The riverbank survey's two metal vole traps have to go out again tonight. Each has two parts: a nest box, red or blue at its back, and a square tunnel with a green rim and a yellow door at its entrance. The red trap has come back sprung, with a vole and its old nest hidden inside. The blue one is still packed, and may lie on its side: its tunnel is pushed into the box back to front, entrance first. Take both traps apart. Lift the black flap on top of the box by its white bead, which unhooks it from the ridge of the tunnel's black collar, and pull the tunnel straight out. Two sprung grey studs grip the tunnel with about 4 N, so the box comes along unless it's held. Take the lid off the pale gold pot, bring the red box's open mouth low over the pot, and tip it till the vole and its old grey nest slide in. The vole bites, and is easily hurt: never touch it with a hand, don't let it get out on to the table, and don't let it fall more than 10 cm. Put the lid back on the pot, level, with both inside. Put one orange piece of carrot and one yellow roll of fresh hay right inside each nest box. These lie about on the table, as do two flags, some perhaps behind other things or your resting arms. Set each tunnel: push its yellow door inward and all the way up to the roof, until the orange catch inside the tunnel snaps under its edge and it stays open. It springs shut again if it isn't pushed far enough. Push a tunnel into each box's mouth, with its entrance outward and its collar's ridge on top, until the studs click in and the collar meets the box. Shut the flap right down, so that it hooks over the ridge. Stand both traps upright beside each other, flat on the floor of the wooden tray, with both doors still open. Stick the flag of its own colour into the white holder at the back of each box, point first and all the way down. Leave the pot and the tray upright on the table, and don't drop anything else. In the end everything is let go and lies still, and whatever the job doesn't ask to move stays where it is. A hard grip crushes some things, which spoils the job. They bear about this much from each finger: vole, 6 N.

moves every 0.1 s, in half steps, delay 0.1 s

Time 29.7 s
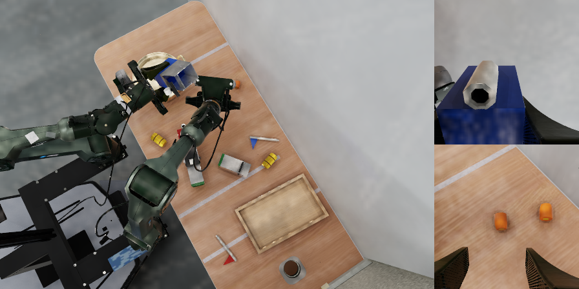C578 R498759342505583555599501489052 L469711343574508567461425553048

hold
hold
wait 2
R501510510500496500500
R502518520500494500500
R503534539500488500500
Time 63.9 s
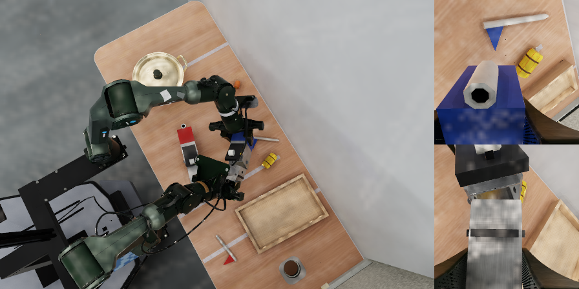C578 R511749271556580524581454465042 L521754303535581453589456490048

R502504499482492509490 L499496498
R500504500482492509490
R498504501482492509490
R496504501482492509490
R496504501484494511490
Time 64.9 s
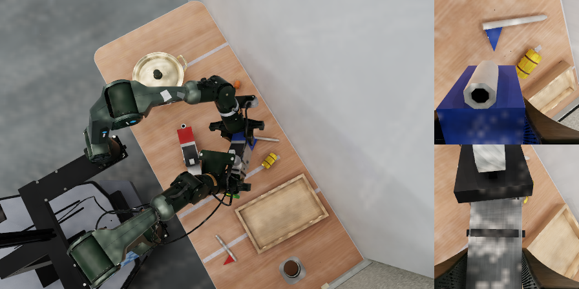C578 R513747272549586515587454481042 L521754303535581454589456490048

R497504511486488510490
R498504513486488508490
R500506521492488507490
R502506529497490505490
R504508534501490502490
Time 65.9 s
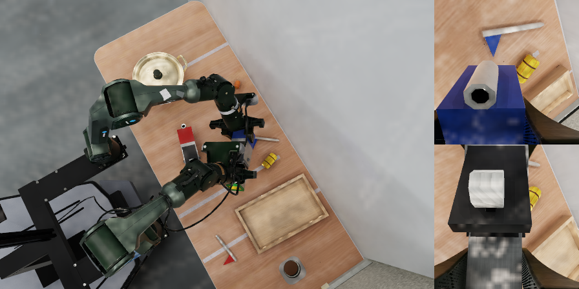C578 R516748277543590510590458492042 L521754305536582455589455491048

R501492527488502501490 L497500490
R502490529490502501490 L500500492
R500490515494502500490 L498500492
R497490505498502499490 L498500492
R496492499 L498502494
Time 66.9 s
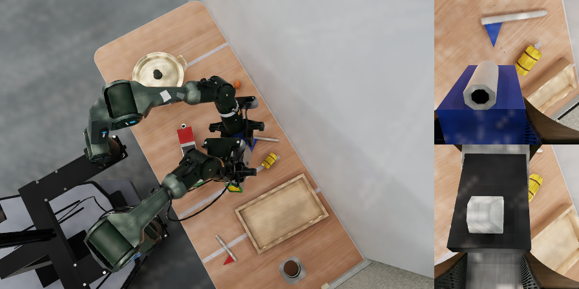C578 R515746276542591498591458492042 L521754302535581453589456491048

R500498508 L501504510
R500498508 L501504510
R500498508 L503502510
R500498506 L503502510
R500498506 L502502508
R501496504 L502502506
R501498502 L501502504
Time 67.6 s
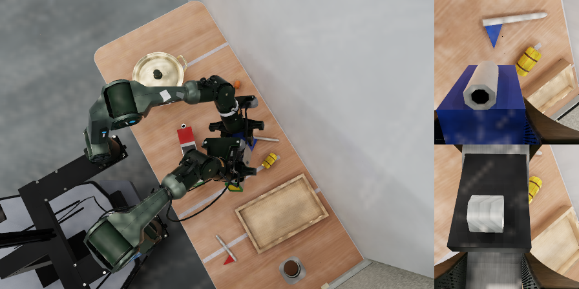C578 R515746276542591499590458493042 L521754303535581453589456491048

L501502504
L501502504
L501502504
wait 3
R500498500501500502517
R500498500501500502517
R500498500500500500514
R498504492
R497506488495504504500
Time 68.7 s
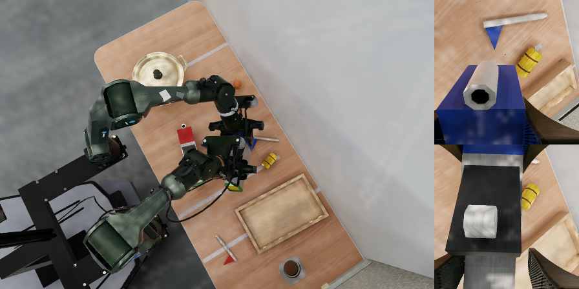C578 R515745278543590503590458493057 L521754303535581453589456490048

R497506490495504504500
R497506490495502504500
R491490492496502501509
R488476493498502501509
R476454495504504507519 L500502508500500494490
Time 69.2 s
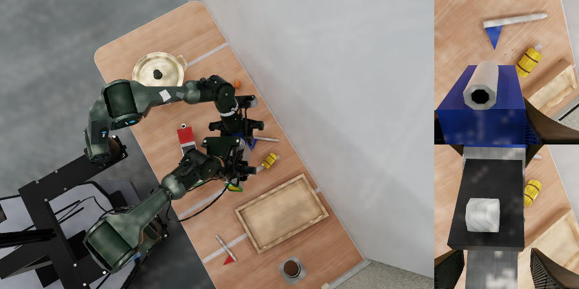C578 R514744277542591501591459492063 L521754303535581453589456490048

R468438497512506513516 L498504515501502489490
R461444503529506527513 L494508535502504479490
R460458507542506538507 L493508554506506469490
R463478523549504546510 L490506574507506460490
R466490539554502549507 L490506580509508454490
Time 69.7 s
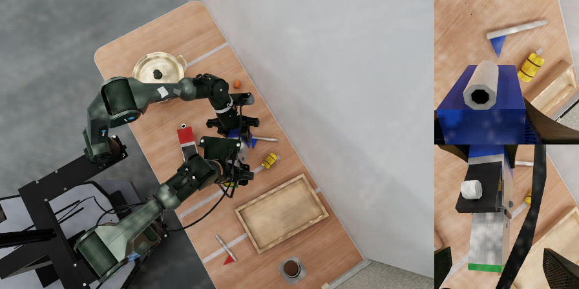C578 R509735277529595513595474482088 L519757308541578452584447487048

R471508565554502551509 L490504580509508452490
R476524582553502553506 L489504576509510454490
R487536600551508554500 L489502570508508456490
R496540609549516554500 L489506564507508460490
R510542614547524553500 L488508551505508465490
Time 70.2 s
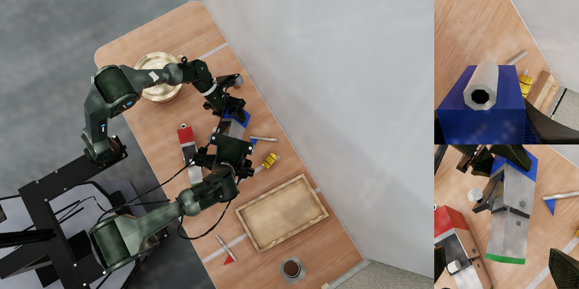C578 R504739291495589546595518475097 L517759324561565455564426479048

R525540616544532552500 L487506541501510468490
R530532595535530540500 L489502528499508475490
R531524577527526530500 L490498517498508480490
R520512546517516516500 L495496504497506488490
R512502526510508505500 L496494495494504493490
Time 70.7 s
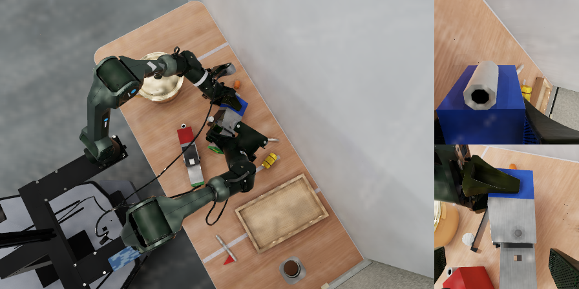C578 R507747309482572567578553465097 L515761334570556456549417474048

R504498513 L497494490493504496490
R502498508 L497494490493504498490
R502498508 L497494490493504498490
R502498508 L497494490493502498490
R502500506 L498494492
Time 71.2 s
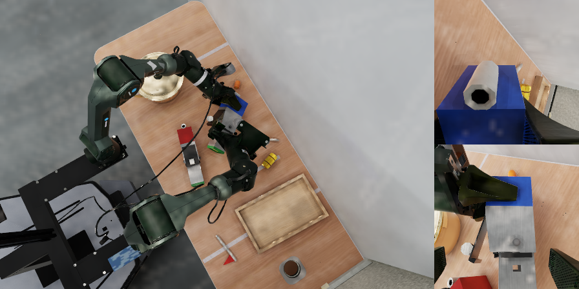C578 R508747311482570570576555465097 L515761334571554455548416474048

L498496494
hold
hold
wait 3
R494524516501500502500
R491550534501502504500
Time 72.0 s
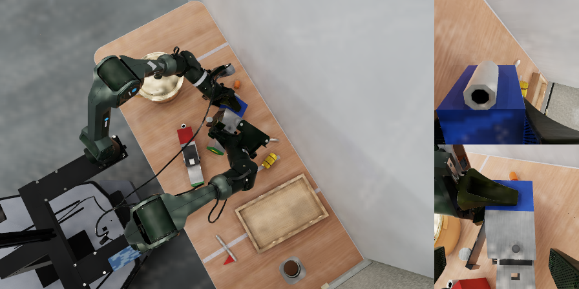C578 R508748312482569570576555465097 L515761332571553453547415476048

R489558543
R487556541
R488534524
R492518509
R495508497
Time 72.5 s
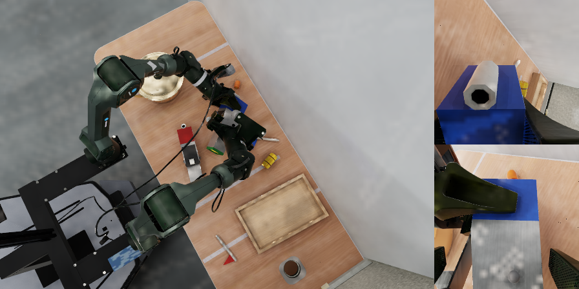C578 R507756320482568571576556465097 L515761332571553453547415476048

R494506495
R498508492499500502477
R500512492499500502477
R504512491499500502464
R504512491499500502474
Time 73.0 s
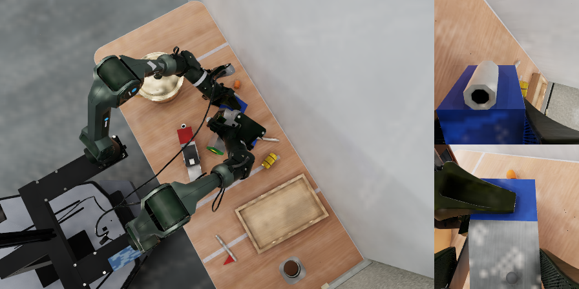C578 R508757320483569571576555465070 L514761333571553453547415476048

R498506492499500502487
R496504495499498502488
R496504495499498504488
R496504495
R496504495499498502514
R496504493499500502514
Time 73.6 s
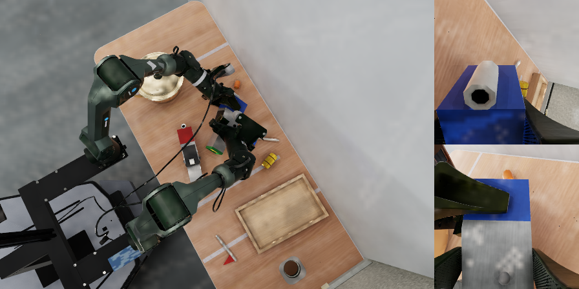C578 R508758319483569571576555465065 L514761333571553453547415476048

R496502495499500502509
R496502495
R496500495
R497502497
R503484480
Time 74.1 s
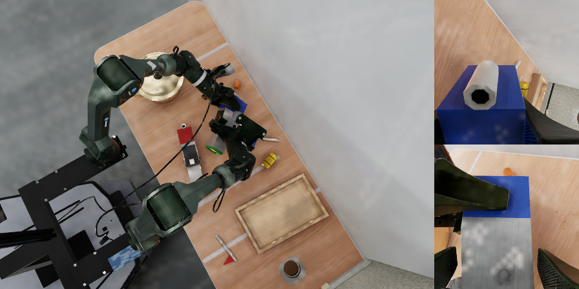C578 R508758319482569570575556465075 L514761333571553453547415476048

R508466464
R511452453
R511446451
R505462467
R504478486
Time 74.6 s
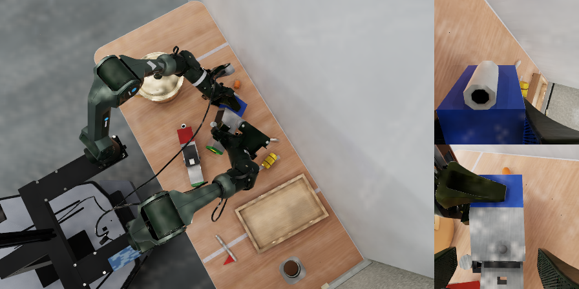C578 R509752311482569570574556464075 L514761333571553453547415476048

R502488499
R502490501
R505490503
R505490503
R503490503
R503492503
R502494501
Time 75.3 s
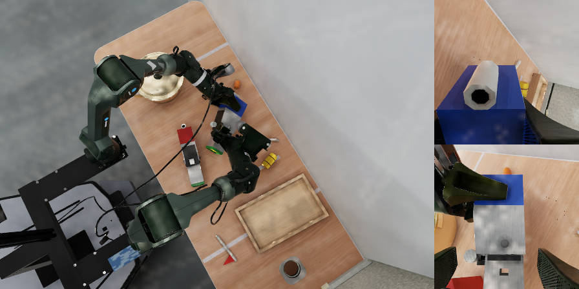C578 R509751310482569570575556464075 L514761333571553453547415476048

hold
hold
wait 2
R503484480504506501494 L499500498494498502490
R505468461508512500494 L501498496489496505490
R492450423517522495477 L501494489475490514490
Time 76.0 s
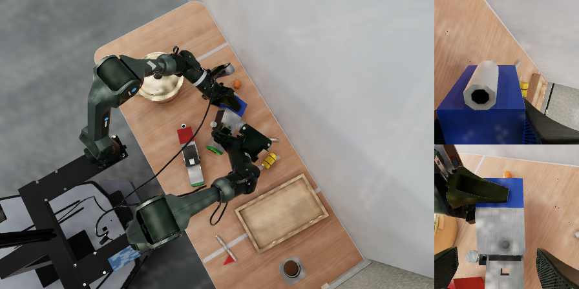C578 R510748309484568571575556464072 L514761333571553453548415477048

R479438400525528493480 L501492481460486520490
R465438402529530485470 L500490471447482526490
R457442417532530480479 L498490463438480531490
R466456447526526482490 L498494463444484529490
R479466471519524486500 L499498467453486524490
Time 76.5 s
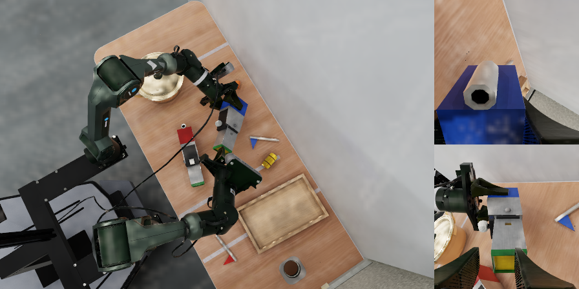C578 R506736290505556583572555458031 L515758331571549449561421508048

R492482488510516493500 L500502477471494515490
R498494494506508498500 L499504484484498509490
R503504497 L499508488491502505490
R503508497 L497508490494502502490
R501508498 L497508490494504502490
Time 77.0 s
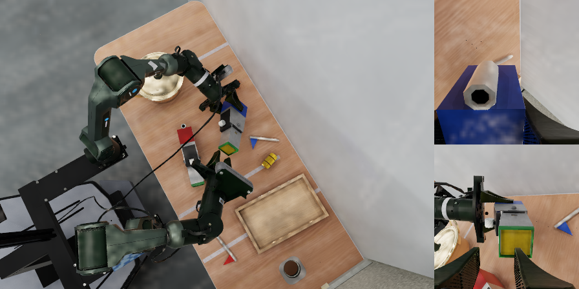C578 R503731288514550585572554457031 L515757328570547447566428523048

R502508499 L497508488494504502490
R502506499 L497506490
R502506499 L498504494
R502506499 L499502496
R502504499
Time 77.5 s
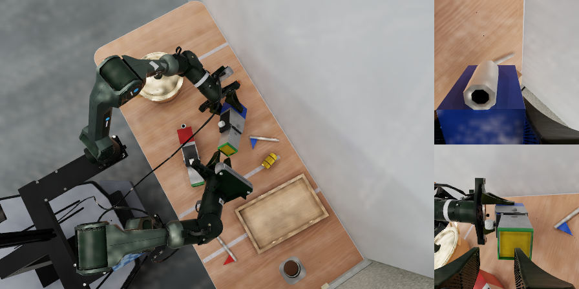C578 R503732288514549586572554457031 L515758327569546445566429524048

hold
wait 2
R503508512500502500500
R504516522
R507528538501504498500
R506534550
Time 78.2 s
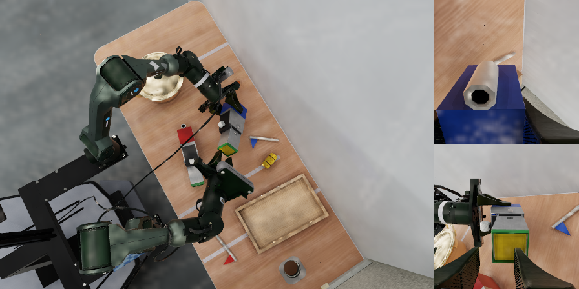C578 R505734289516550585571555455031 L515758327569546445566429524048

R507532552
R508528550
R505520540
R503514532
R500506521
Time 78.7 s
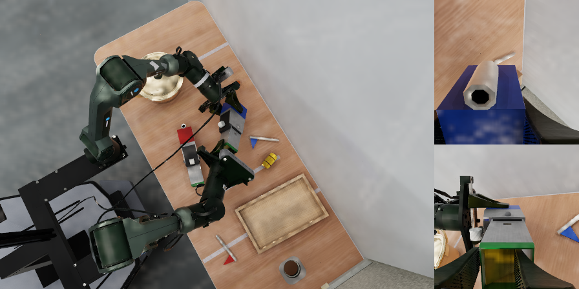C578 R506741298518550585570555454031 L515758327569546445566429524048

R500500513
R498496507
R495494506
R492492509501496498478
R489488512501496498478
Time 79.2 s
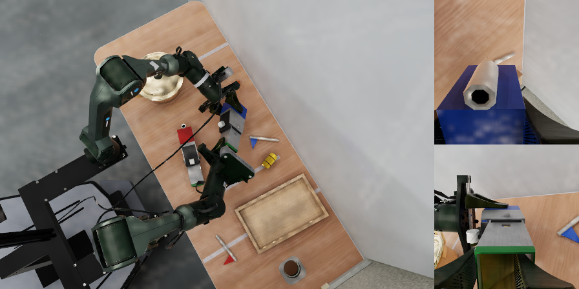C578 R507742299518550585570555454025 L515758327569546445566429524048

R490490509499498498481
R497492503499500498491 L499496498
R500494500 L500496500
R502494499 L500496500
R502494499
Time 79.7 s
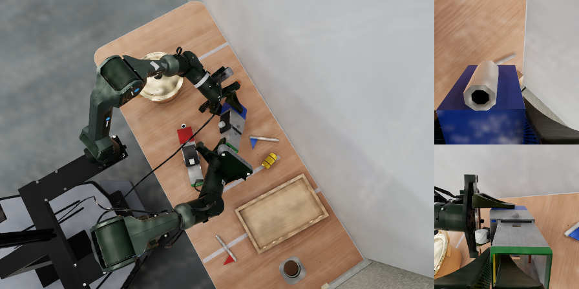C578 R505741301516549586571555455005 L515759327569547445567430524048

R502496499
R502496499
R502496499499500498520
R502496499499500498520
R501498502500500500514
R499496502
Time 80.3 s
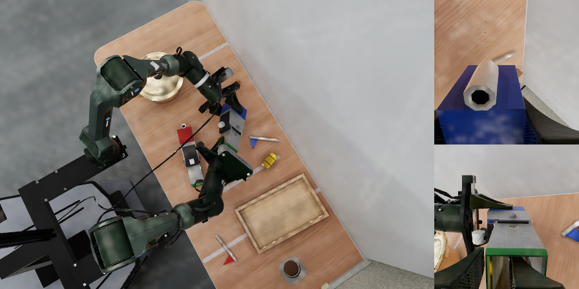C578 R506741300518550585570554454023 L515758327569546444567430524048

R499496502 L501500504
R497498503 L501500504
R496498501 L501500504
R494492487 L501502504
R492484471 L501502504
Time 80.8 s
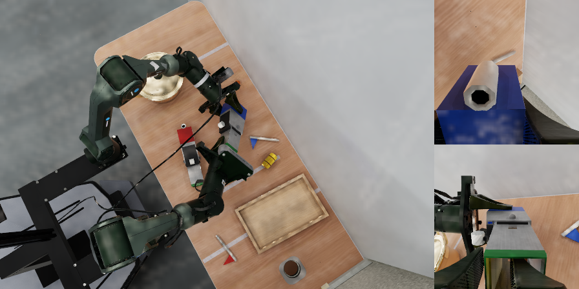C578 R506740300518550585570554454023 L515758327569546444567429524048

R490478457
R489478449
R486480444
R487480439
R488490458
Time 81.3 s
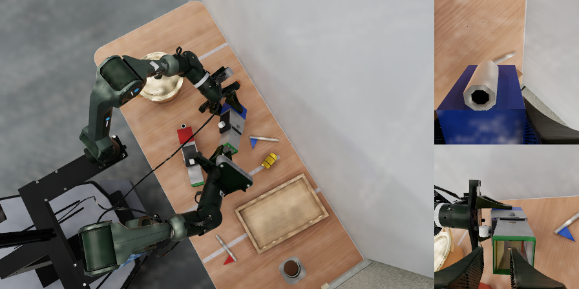C578 R505735292518549585571553454023 L515758327569546444567430524048

R489498478
R494502493
R497502497
R497502497
R497502497
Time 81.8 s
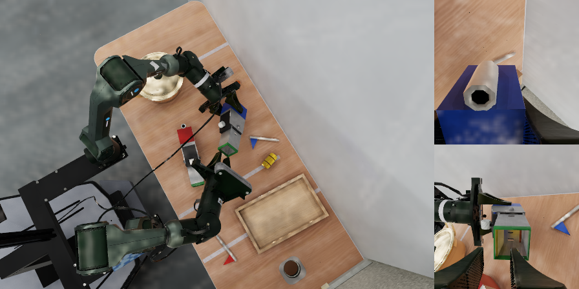C578 R504733288517549585571554455023 L515758327569546444567429524048

hold
hold
R498504499
hold
hold
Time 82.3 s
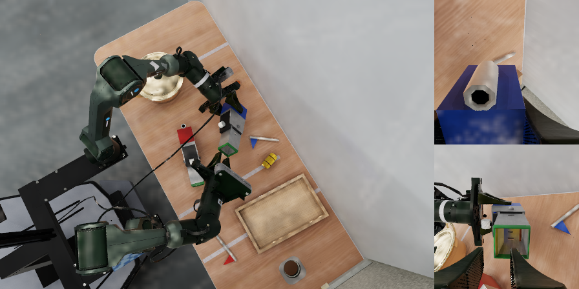C578 R504734288517549585571554455023 L515758327569546444567429524048

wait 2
R497498490490494493500 L501500489505502503490
R492498479480488487500 L503500480510502505490
R489496455460480478515 L505502459520506513490
R490494436448476471515 L505504440525510520490
R494498423436476467521 L502512420531514527490
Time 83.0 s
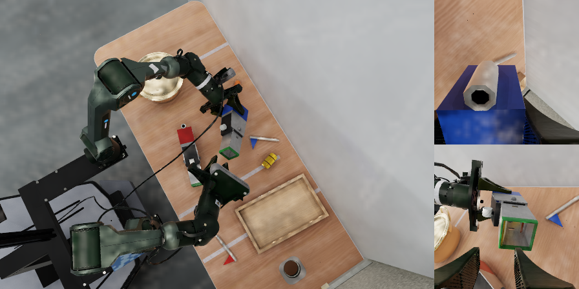C578 R501734283514559579578543454034 L516757324567553447569430517048

R496504416431478464515 L500516413536516531490
R504514420433482461524 L502516406543516533490
R508522429434484459518 L508512404547516534490
R521536444439484453511 L514504406551516531490
R532548453444484450500 L518498411552514529490
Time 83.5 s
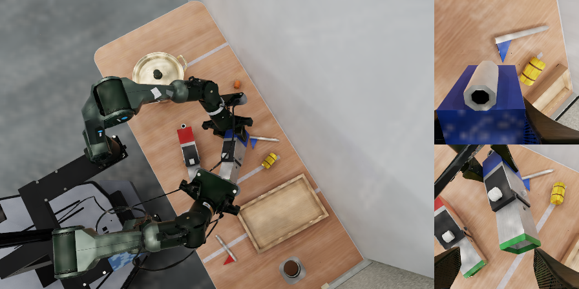C578 R499737267521585548591500458069 L517759305544579457583446488048

R535548469457486454500 L516496433544510521490
R532538482467486459500 L513498452536506515490
R527516494483490472500 L508504477521502508490
R521500500493496483500 L505510494512500505490
R514492506499498490500 L507510502506500500490
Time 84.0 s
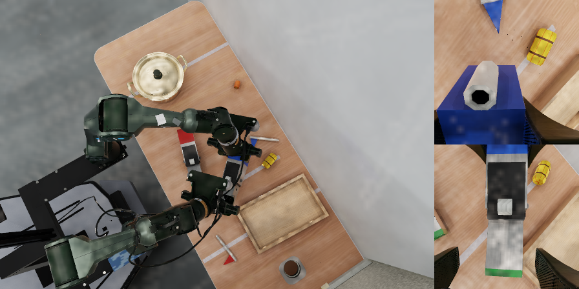C578 R503746261538589527591470472071 L518757292530592475588464470048

R510492507502500493500 L509508504
R512492507502500493500 L509506502
R512490507502500493500 L508504500
R508492506 L508504500
R505496503 L508502500
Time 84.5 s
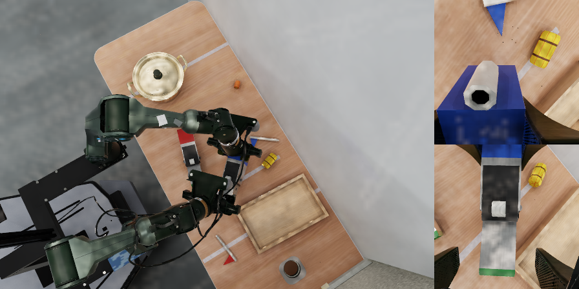C578 R504746261540588527590468472071 L518758292528593476588465469048

R504496501 L507500502
R502498501 L504498501
hold
hold
hold
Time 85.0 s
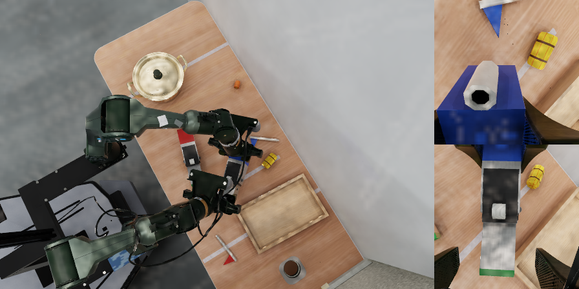C578 R504745261541587527590467472071 L519758292530593477588464469048

hold
R513528509502502499500
R523556516501504498500
R528570519
R524570518
R520554513
R515542510
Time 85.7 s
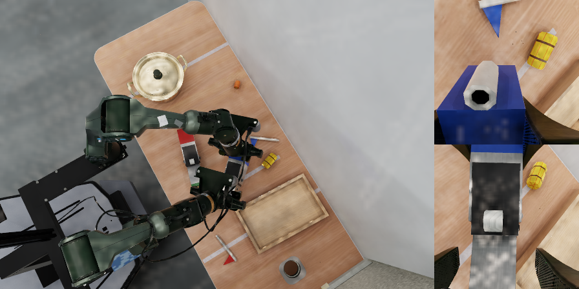C578 R509755264543586527589465471071 L519758292530593477588464468048

R506528507
R499518504
R496512501
R494510500
R493510498
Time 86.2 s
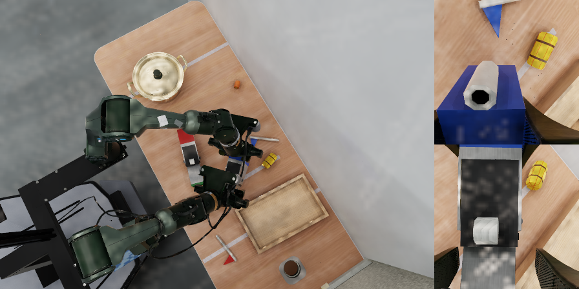C578 R511758266544586527588464470071 L519758292530593477588464468048

R493510498
R493510498501502504460
R496506499501502502460
R499502498501502502460
R502500499500500500460
R500500500500500500460
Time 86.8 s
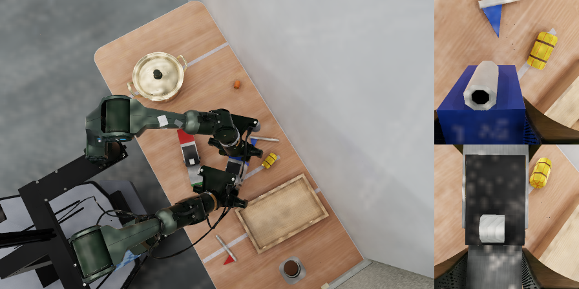C578 R511759266543586527589466470042 L519758292530593477588464468048

R500500500500500500460
hold
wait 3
L500500500500500500522
L500500500500500500522
L500500500500500500518
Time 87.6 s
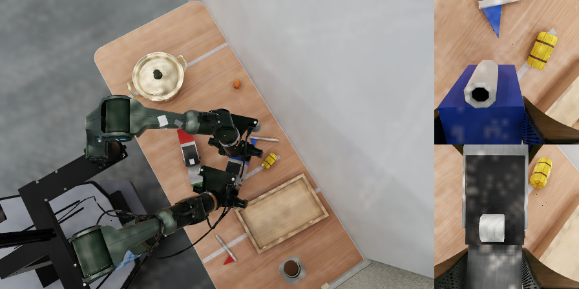C578 R510760266542587527589466470042 L519758292530593477588464468058

R505492503 L496504499
R507490504 L496506499
R507490502 L496506499
R509490502 L496506499
R507490502 L491490505
R507490502 L486472508
R507492502 L475444516501502502500
R506492500 L469422523502504501500
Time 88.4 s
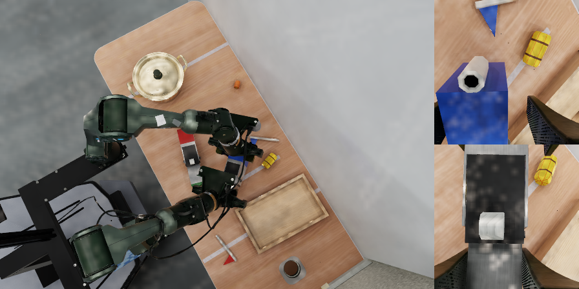C578 R510760265541587527590467470042 L519755292531592477587463468068

R507492494502504499490 L475430530511522495500
R507492488502506499490 L483446536518538489500
R508492479502510501490 L495472535526556482490
R507492475501512504490 L503484532531566478490
R506490469502514506490 L515492529533568472486
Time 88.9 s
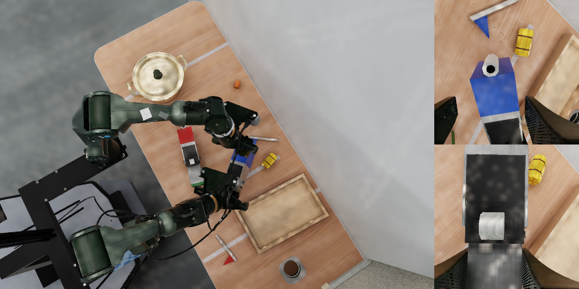C578 R512758264543586526588466467042 L516743296532592477576460448062

R506488465504518505490 L521496529536568467491
R511488457504520507490 L530508533539564462484
R511486453506524507490 L537516535541560461487
R513482450506524507490 L545532541546556464485
R513480450506524507490 L551542548551554468491
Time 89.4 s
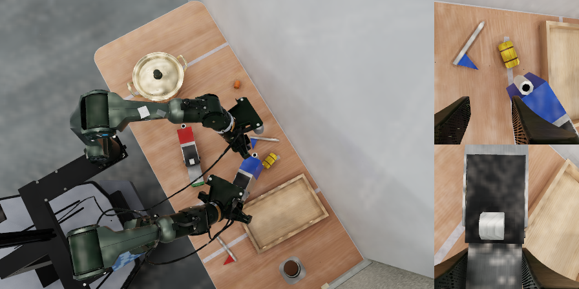C578 R514755256545587522583469454042 L522743301545587481532464412037

R512482455506522507490 L554560549553556481500
R509486458506520507490 L550574550555556490500
R504490470504516507490 L538568543548548499500
R502494479504512505490 L531550537538540501500
R499498490504506505490 L520528527523524502500
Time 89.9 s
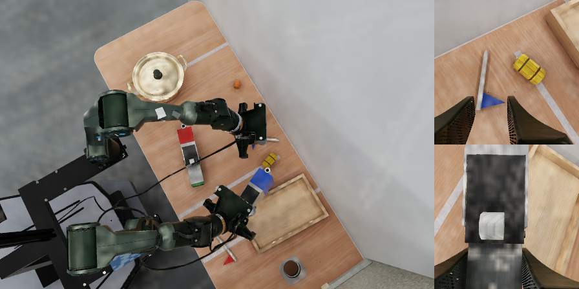C578 R517751247546587518576472442042 L531754307550586490493493401031

R496502493 L512514519513512500500
R495502497 L504506515506504500500
R496504499 L504504513
R496504499 L504506513
R496502499 L504506513
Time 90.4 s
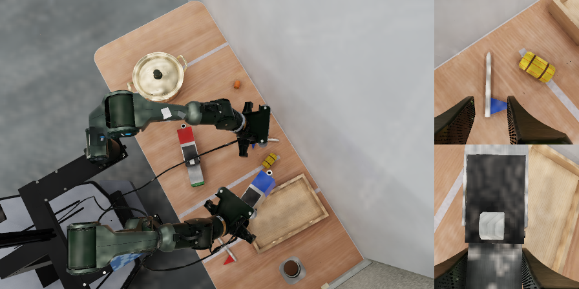C578 R518751246546587518576473440042 L533756309549587492485499401031

R496502501 L503504510
L502502506
hold
hold
hold
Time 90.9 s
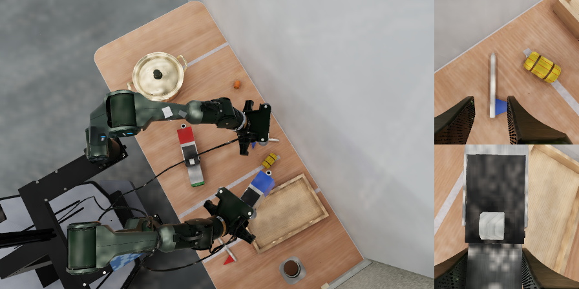C578 R517751246545588519576474440042 L533757310549587493485501401031

hold
L506512500
L513524500
L525544501
L532552501
L527542499
L522536496
